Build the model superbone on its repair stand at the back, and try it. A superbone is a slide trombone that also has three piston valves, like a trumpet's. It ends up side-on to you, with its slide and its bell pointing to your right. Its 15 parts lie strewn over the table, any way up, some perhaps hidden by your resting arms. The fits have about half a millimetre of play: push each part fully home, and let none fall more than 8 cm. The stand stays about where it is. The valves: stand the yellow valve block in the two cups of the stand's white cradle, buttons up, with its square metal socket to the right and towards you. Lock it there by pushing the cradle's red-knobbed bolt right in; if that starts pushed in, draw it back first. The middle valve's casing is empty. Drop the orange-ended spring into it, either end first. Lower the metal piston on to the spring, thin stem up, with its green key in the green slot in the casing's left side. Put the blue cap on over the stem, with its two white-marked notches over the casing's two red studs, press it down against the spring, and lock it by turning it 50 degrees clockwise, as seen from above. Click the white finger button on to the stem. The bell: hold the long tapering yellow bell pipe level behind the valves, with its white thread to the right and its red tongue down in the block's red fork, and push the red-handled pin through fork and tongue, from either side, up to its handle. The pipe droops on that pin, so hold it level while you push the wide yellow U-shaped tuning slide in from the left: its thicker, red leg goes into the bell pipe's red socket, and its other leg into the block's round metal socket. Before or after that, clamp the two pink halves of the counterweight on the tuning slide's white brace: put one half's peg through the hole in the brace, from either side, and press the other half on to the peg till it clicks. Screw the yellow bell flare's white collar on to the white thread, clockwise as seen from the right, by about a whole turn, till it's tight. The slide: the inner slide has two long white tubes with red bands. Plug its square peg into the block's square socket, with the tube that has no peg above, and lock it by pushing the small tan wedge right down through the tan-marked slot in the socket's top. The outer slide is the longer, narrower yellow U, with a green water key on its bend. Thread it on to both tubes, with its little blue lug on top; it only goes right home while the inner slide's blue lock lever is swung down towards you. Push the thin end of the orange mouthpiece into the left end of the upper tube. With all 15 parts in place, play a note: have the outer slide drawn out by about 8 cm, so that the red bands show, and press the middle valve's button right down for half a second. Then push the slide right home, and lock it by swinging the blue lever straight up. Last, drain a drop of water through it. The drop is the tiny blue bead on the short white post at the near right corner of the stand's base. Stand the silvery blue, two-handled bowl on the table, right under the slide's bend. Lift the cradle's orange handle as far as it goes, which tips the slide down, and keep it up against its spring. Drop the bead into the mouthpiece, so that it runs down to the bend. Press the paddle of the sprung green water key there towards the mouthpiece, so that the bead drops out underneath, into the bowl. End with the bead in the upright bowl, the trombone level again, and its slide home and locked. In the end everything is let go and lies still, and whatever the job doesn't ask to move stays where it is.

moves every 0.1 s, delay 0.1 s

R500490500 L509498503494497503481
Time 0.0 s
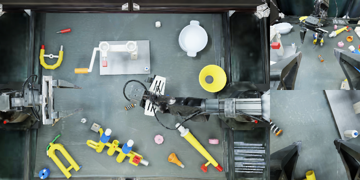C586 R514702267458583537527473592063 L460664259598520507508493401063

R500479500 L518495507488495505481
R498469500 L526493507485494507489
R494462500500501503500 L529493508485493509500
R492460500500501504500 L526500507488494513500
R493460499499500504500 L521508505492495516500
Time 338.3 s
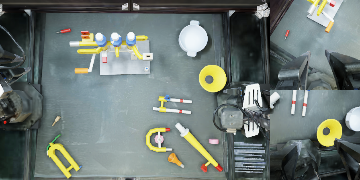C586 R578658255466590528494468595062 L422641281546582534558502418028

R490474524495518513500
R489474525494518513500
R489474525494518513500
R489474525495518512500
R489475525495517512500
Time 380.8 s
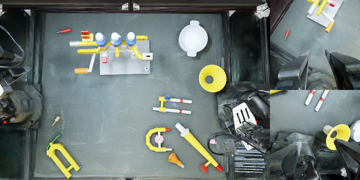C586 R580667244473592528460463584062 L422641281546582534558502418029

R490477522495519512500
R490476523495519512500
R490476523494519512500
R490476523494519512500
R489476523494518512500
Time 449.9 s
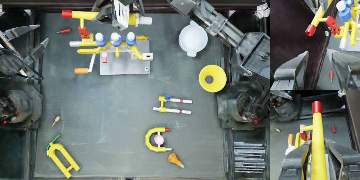C586 R473642317415553492496509599023 L436636305565535567538561431036

L506508501500501503500
L507508501500501503500
L507508500499502503500
L507508500499502503500
L507509500499502504500
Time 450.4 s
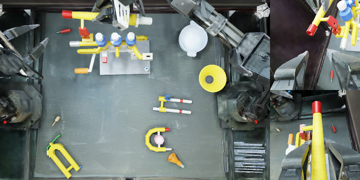C586 R474642317415553492496509599023 L436636305565535567538561431036

L506508501500501503500
L506507501500501503500
L507508501500502503500
L507509500499502504500
L507508500499502503500
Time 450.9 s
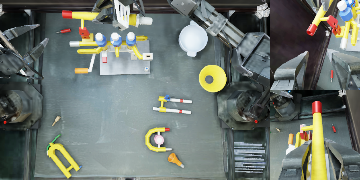C586 R474642316415553492496509599023 L435636305565535567539561431036

L506508501499501503500
L506508501500502503500
L507508501500502504500
L506508501500501503500
L506508502500501503500
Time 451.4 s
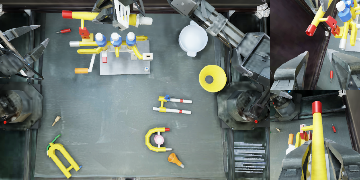C586 R474642316415553492496509599023 L436636305565535567538561431036

L506509501499501504500
L506508500499502504500
L506508500500502504500
L507507501500502503500
L507507501500501503500
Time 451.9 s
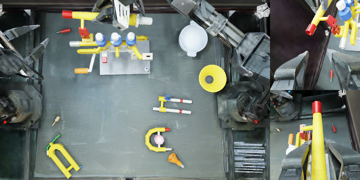C586 R474642316415553492496509599023 L435636305565536567538561431036

L507507501499501503500
L506508501499501503500
L507508500500502503500
L507507501500502503500
R499503500 L507507501500502503500
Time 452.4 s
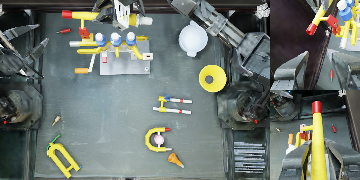C586 R474642316415553492496509599023 L435636305565535568539561431036

R499505499 L507508500499502503500
R499507501 L506508501500501503500
R499507500 L506508501500501504500
R499506500 L506508501500502504500
R499507499 L507508500499502504500
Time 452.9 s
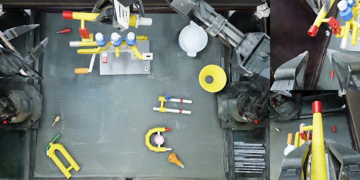C586 R474643317415552492496509600023 L435636305565535568539561431036

R499504500 L507508500499502503500
R499503500 L506507501500501503500
R500502499 L506507501500501503500
R500503500 L507508501500502503500
R500503500 L507508500499502503500
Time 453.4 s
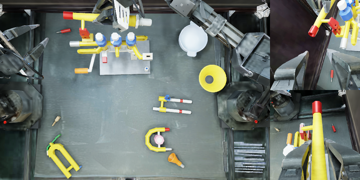C586 R473644317415552492496509599023 L435636305565535568539561431036

R500503500 L507508500499502503500
R500503500 L506508501499501503500
R499503499 L506508502500501503500
R500502500 L506508501500501503500
R500503500 L506508501500502503500
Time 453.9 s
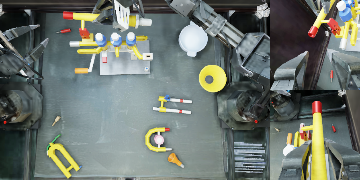C586 R473644317415552492496509600023 L435636305565535568539561431036

R500503500 L506509501499502504500
R499503499 L506509501499501504500
R499503499 L506509502499501503500
R500503500 L507508501500501503500
R500503500 L506508501500501503500
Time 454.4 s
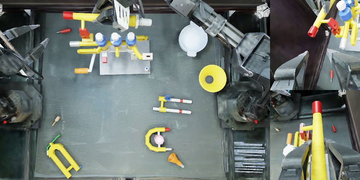C586 R473644317415552492496509600023 L435636305565535567539561431036

R500503500 L506508501499501504500
R500502500 L507509500499502504500
R500503500 L507508500499502503500
R500502500 L507507501500502503500
R500503500 L507507501500502503500
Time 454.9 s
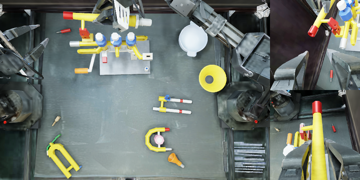C586 R473644317415552492496509600023 L435636305565535567539561431036

R500502500 L507507501500502503500
R499502499 L506508501500501503500
R500502500 L506508501500501503500
R500503500 L507509501499502504500
R500502500 L506509500499502504500
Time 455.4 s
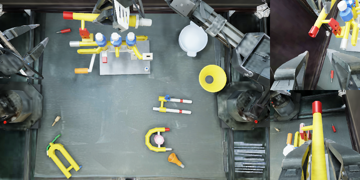C586 R473644317415552492496509600023 L435636305565535567538561431036

R500502500 L506508501499502503500
R500502500 L506508501500501503500
R500502500 L505507502500501503500
R500502500 L506508501500501503500
R500502500 L507508501499501503500
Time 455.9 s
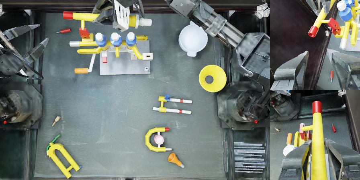C586 R473644317415552492496509599023 L435636305565535567539561431036

R500502500 L507508500499502503500
R500502500 L507508500500502504500
R500502500 L507508501500502504500
R500502500 L506508501500501503500
R500502500 L507508501499501503500
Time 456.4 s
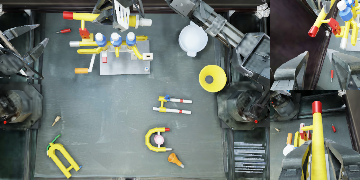C586 R473644317415552492496509599023 L435636305565535568539561431036

R500502500 L507508500499502503500
R500502500 L507508500499502503500
R500502500 L507509501499502504500
R500502500 L507508501500502504500
R500502500 L506507501500501503500
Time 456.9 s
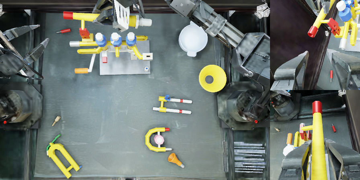C586 R473644317415552492496509599023 L436636304565535567538561430036

R500502500 L506508502500501503500
R500502500 L506508501499501503500
R500502501 L506508501499502503500
R500502501 L507509500499502504500
R500502500 L506508501500501503500
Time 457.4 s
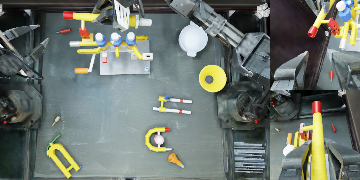C586 R473644317415552492496509599023 L436636304565535567538561430036

R500503501 L506507501500501503500
R501503501 L506508501500501503500
R501503502 L507508500499502503500
R500503503 L507508500499502503500
R500503504 L507509500499502504500
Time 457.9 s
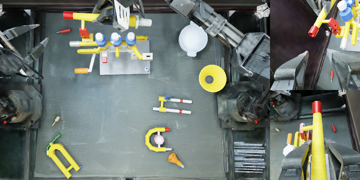C586 R474644317415552492496510599023 L435636305565535567539561431036

R500503505 L507508501500502504500
R500502507 L507507501500502503500
R499502508502500500490 L507507501500501503500
R498501507503500500490 L506508501500501503500
R498501506504500500490 L506508501500501503500
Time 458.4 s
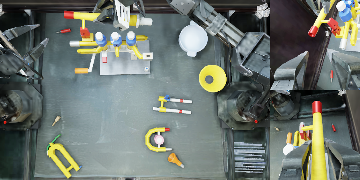C586 R474644317415553492496509600023 L435636305565535568539561431036

R498500504507500500490 L507509500499502504500
R498500502509500500490 L507509500499502504500
R499498498510500501490 L507509500499502504500
R499494496510501501490 L507508501500502503500
R500493495509501501490 L506508501500502503500
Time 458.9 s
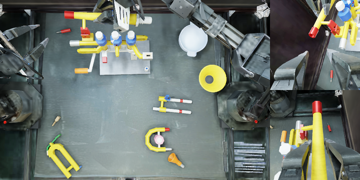C586 R474646318416554497496498600023 L435636305565535567539561431036

R500492495508500502490 L506508501500502503500
R499493495505500502490 L506508501499501503500
R499494496503500501490 L506509501499501504500
R499496497 L506508501499501504500
R499498497 L506508501499501503500
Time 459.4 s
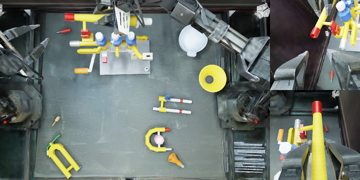C586 R474646317416554501496492600023 L435636305565535567538561431036

R499499497 L506508501500501503500
R498498497 L507507501500501503500
R498498497 L507508501500502503500
R499499497 L507508500499502503500
R499498497 L507509501499502503500
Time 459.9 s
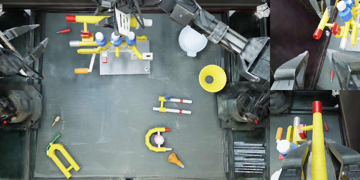C586 R474648317416554501496492600023 L435636305565535567539561431036

R498497498 L506508501499501503500
R498497498 L506508502500501504500
R499498497 L505508502500501504500
R498497498 L506508501500502503500
R498498498 L506509501499502503500
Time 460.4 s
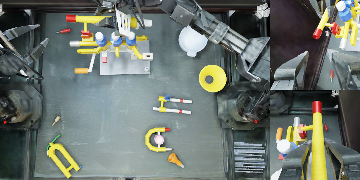C586 R474648317415553502497492600023 L436636304565535567538561431036

R498497498 L506509501499501503500
R498497498 L506508501499501503500
R498497498 L506508501500501504500
R498497497 L506508501500501504500
R498497498 L506508501499501503500
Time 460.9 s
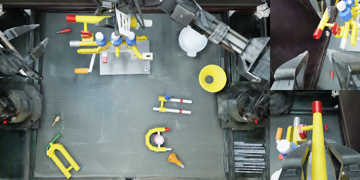C586 R474648317415553502497492600023 L435636305565535568539561431036

R498497498 L507509500499502503500
R498497498 L507508500499502503500
R498497498 L506508501500502503500
R498497498 L506508501500501504500
R498497498 L506508502500501504500
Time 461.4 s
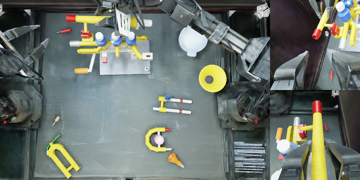C586 R474648317415553502497492600023 L436636305565535567539561431036

R498497498 L506509501500501504500
R499499498 L506508501499502503500
R499499498 L507508500499502503500
R499497498 L506508501499501503500
R500497499 L506507501500501503500
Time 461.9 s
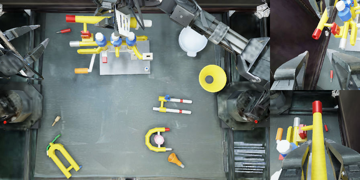C586 R474648317415553502496491600023 L435636305565535567538561431036

R499498499 L506507501500501503500
R499498499 L507508501499502503500
L507508500499502503500
R499497499 L507508500499502503500
L506507501500501503500
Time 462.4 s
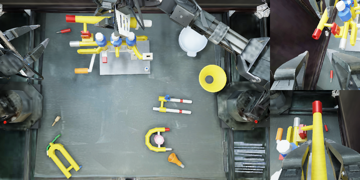C586 R474648316415553502496491600023 L436636304565535567538561431036

R500498499 L506507501500501503500
R500498499 L506508501500501503500
L507508501499502503500
R500498499 L507508500499502503500
L507509500499502504500
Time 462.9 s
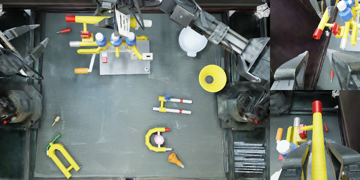C586 R474648316415553502496491600023 L436636305565535567539561431036

L506508501500501503500
L506507502500501503500
L506508501500501503500
L507509501499502504500
L507508500499502503500
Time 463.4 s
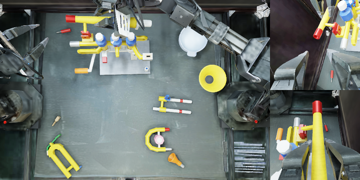C586 R474648316415553502496491600023 L435636305565535568539561431036

L507508501500502503500
L506507501500501503500
L506508501500501504500
L506509501499501504500
L507508500499502503500
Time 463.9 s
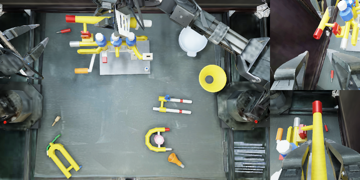C586 R474648316415553502496491600023 L435636305565535568539561431036

L507508500499502503500
L507507501500502503500
L507508501500502503500
L506507501500502503500
L506508501500501503500
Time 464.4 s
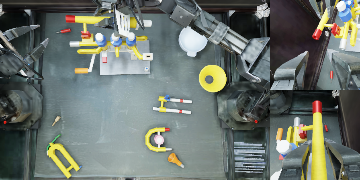C586 R474648316415553502496491600023 L436636304566535567538561431036

L505509502499501503500
L506508501499501504500
L506509501499501504500
L506508501500501503500
L507507501500502503500
